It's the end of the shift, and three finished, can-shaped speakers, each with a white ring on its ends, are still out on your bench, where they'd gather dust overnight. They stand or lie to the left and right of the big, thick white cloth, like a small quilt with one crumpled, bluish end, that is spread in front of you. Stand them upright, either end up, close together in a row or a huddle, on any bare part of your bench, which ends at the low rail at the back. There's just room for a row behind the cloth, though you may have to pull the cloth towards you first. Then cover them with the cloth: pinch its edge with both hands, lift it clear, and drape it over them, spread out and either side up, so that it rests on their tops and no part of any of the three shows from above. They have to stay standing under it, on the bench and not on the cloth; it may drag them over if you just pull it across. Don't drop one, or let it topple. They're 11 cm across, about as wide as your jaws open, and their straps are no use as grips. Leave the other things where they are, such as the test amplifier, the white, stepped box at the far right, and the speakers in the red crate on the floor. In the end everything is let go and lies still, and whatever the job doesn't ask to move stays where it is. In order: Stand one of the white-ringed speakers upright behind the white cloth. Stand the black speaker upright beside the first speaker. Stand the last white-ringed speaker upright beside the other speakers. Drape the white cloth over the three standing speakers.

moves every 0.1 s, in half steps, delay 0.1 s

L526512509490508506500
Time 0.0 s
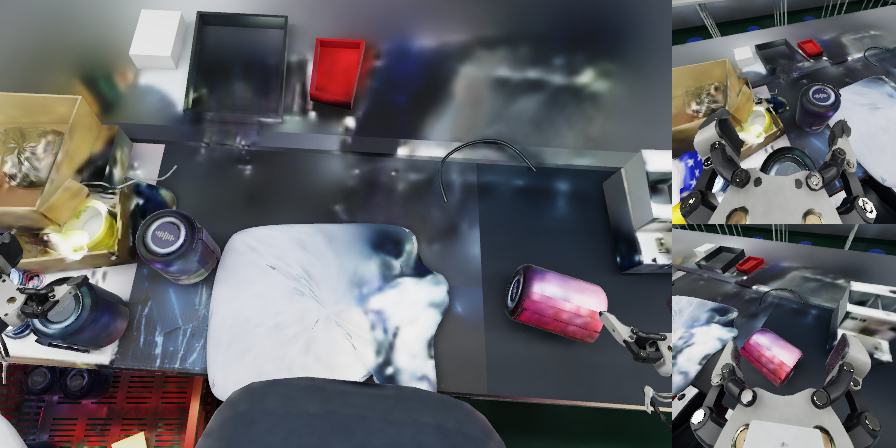C569 R612672290471527592595499531121e589686172 L388669305542527586590501456120e405692199

L555524515481516513500
L545516512486514511500e453474478
L545516512486514511500e441466477
L557532511477518515500
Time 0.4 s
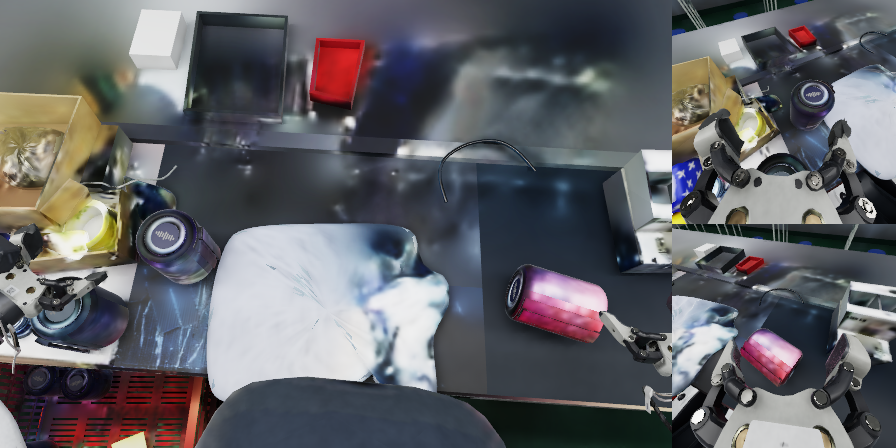C569 R612672290471527592595499531121e589686172 L395672307547538580586502449120e399689199

L544520508484514511500
L539516510488512509500e450464498
L543518512484514511500e436452499
L544524508483516513500
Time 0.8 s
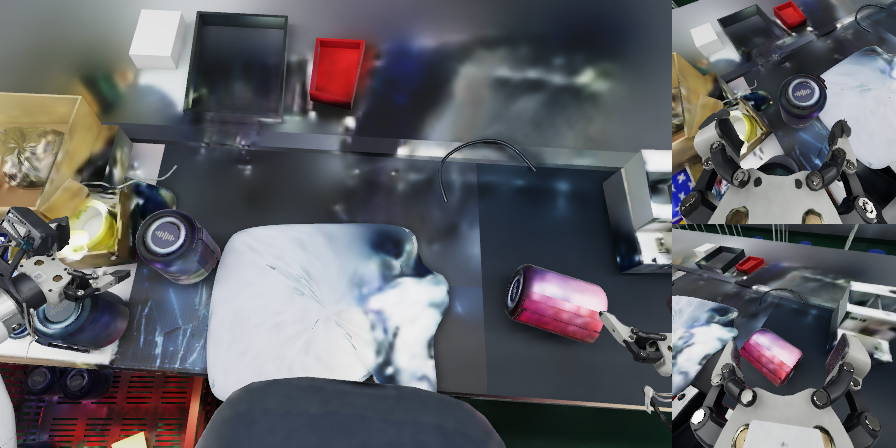C569 R612672290471527592595499531121e589686172 L404676310551550570580502441120e389682198

L524514505490508506500
L520510505494506504500e466466502
L522510507492506504500e458458502
L520516503490508506500
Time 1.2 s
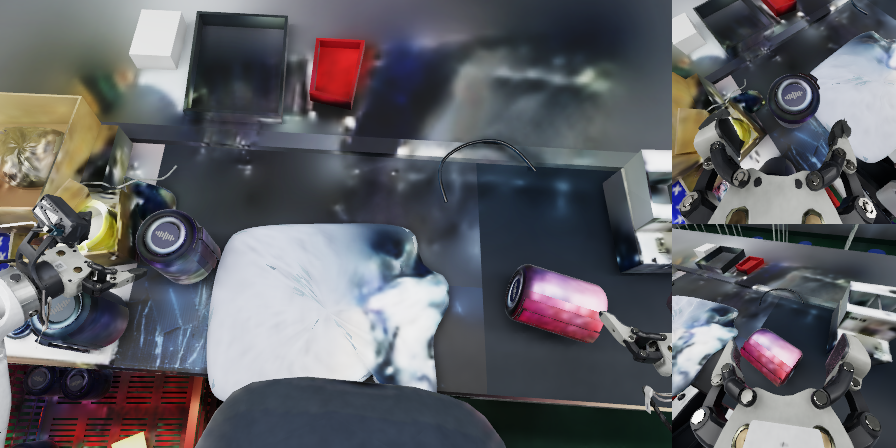C569 R612672290471527592595499531121e589686172 L410678311552557563576502436120e381676200

L516512503492506504500
L514506503494504502500
L514506503496504502500e478476507
L512506503496504504500e478472507
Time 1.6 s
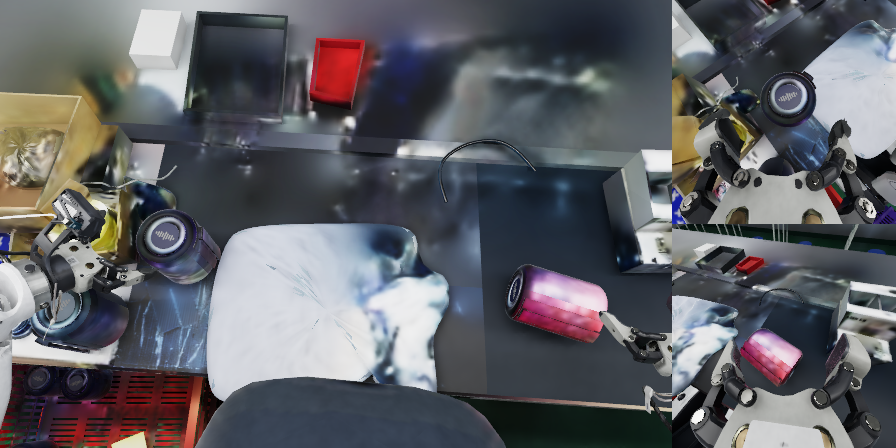C569 R612672290471527592595499531121e589686172 L414680312553561559574500433120e377671202

L512510501494504504500
L510508502496504502500
L506502502
L502500500
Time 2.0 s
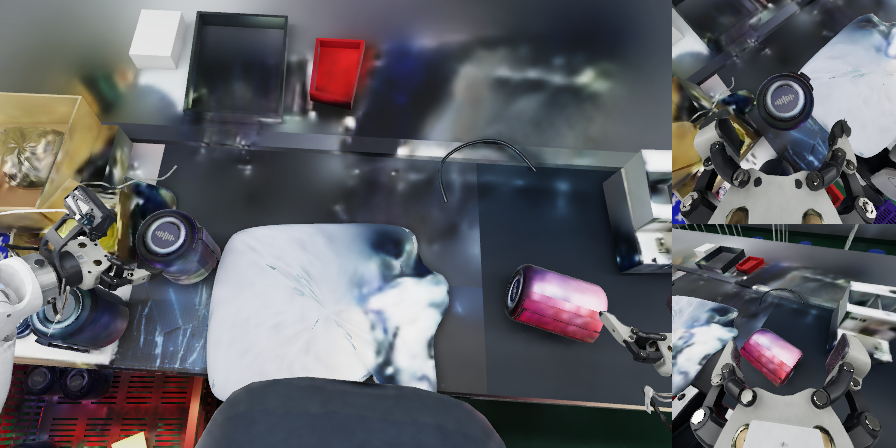C569 R612672290471527592595499531121e589686172 L416681312553564556572500431120e374668204

hold
hold
L506526508498508500500
L513544515498514500500
L511536514500510500500
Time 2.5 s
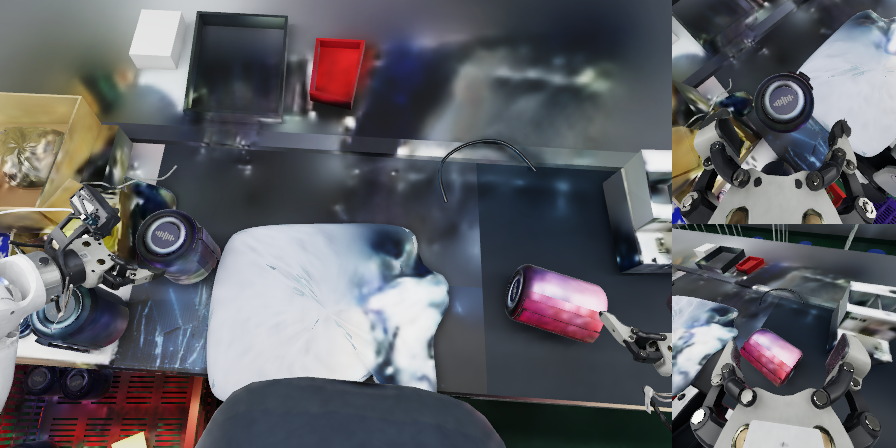C569 R612672290471527592595499531121e589686172 L417684313555564553569500428120e374668205

L511526512
L513526511
L514526509
L512520507
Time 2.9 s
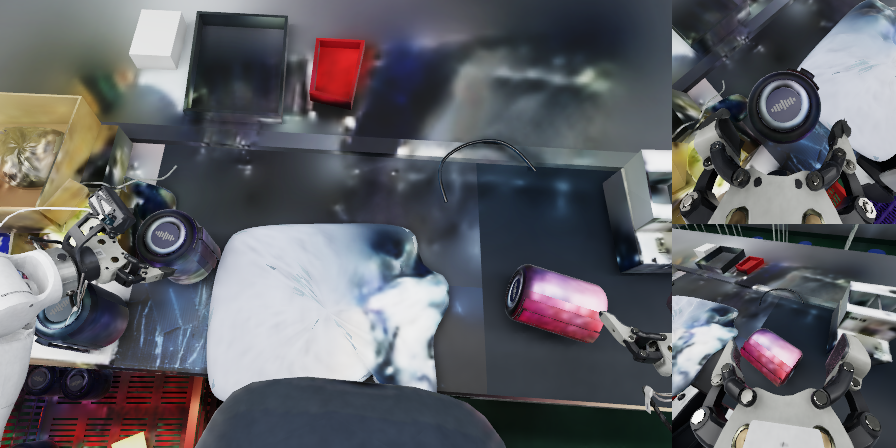C569 R612672290471527592595499531121e589686172 L419691316556565552567501426120e375669207

L508514506
L506512506e496494504
L506512506e494492504
L504514504
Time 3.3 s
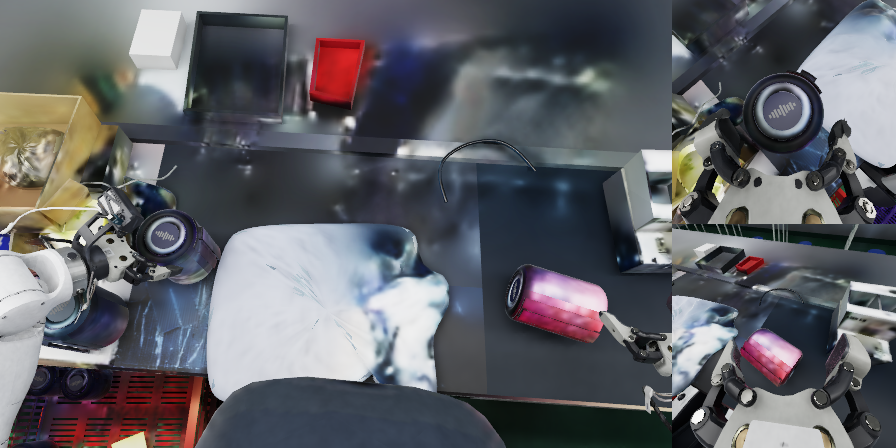C569 R612672290471527592595499531121e589686172 L420693317557564552567501426120e375670208

L506514504
L506512506
L506508504
L502504502500500498464
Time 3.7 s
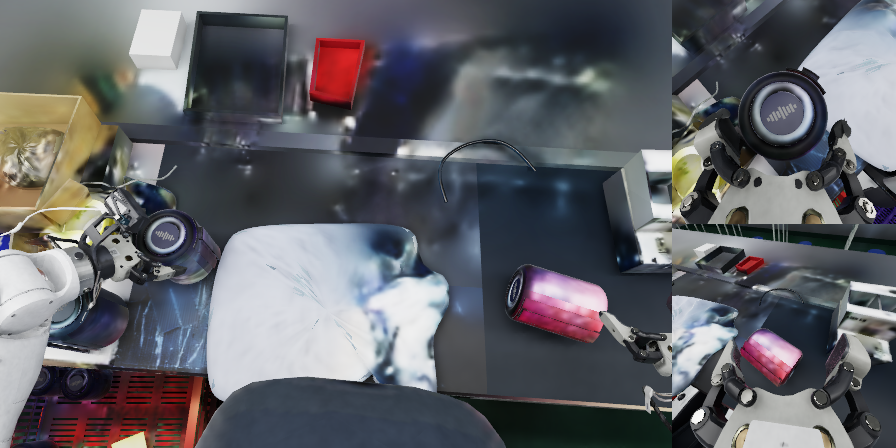C569 R612672290471527592595499531121e589686172 L421696318556564552567501426120e375670208

L502500500500500500464
L502502500498500500468
L502502500500500500468
L502502498500500500468
